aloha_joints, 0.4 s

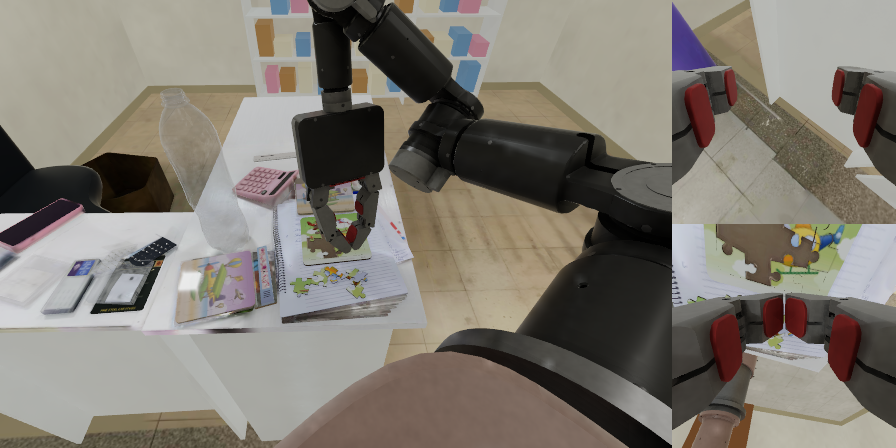R joints -16 80 -128 73 71 -133 -108, 350 -357 54, -23 9 -97, -35 -94 0, 9. L joints -87 -91 110 -93 22 46 -29, 607 413 -226, 74 0 -68, -1 -100 -2, 105. Torso joints 147. Base. Head -44 45. Camera 59 -54 532, 52 -48 -70, -68 -73 0
[-1.521, -1.586, 1.918, -1.617, 0.386, 0.809, -0.501, 0.99, -0.284, 1.391, -2.232, 1.271, 1.235, -2.320, -1.877, 0.08, 0.147, 0.000, 0.000, 0.000, -0.769, 0.784]

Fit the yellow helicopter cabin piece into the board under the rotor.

[-1.521, -1.586, 1.918, -1.618, 0.386, 0.809, -0.501, 1.00, -0.320, 1.418, -2.250, 1.423, 1.275, -2.337, -1.798, 0.08, 0.147, 0.000, 0.000, 0.000, -0.769, 0.784]
